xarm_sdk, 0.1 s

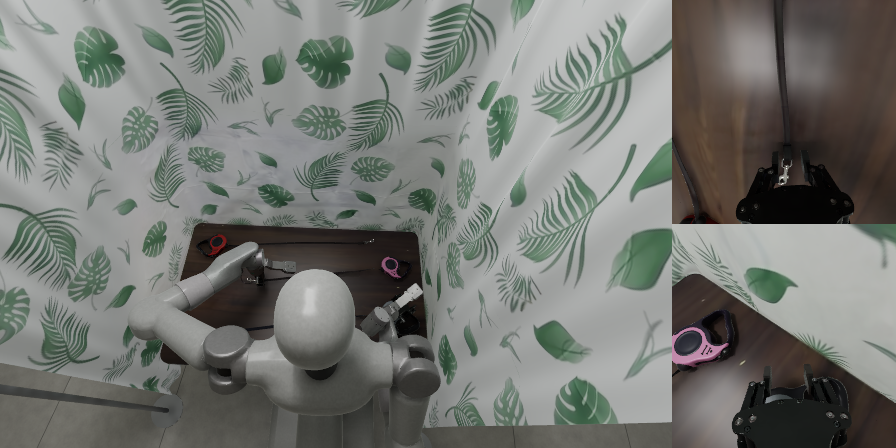R 283 -312 91, 48 -60 -64, -78 -63 0, 40. L 384 261 35, 10 1 -99, -99 -12 -10, 27. Camera -143 -15 1388, 51 -1 -86, 2 -100 2
right.set_servo_cartesian([282.7, -312.4, 91.2, -179.8, -49.9, -51.4])
right.set_gripper_position(480)
left.set_servo_cartesian([383.6, 260.8, 34.5, -174.1, 0.0, -83.1])
left.set_gripper_position(326)

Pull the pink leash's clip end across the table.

right.set_servo_cartesian([282.6, -312.3, 91.1, -179.7, -49.9, -51.5])
right.set_gripper_position(485)
left.set_servo_cartesian([377.1, 254.3, 73.0, -173.2, -6.4, -87.7])
left.set_gripper_position(342)
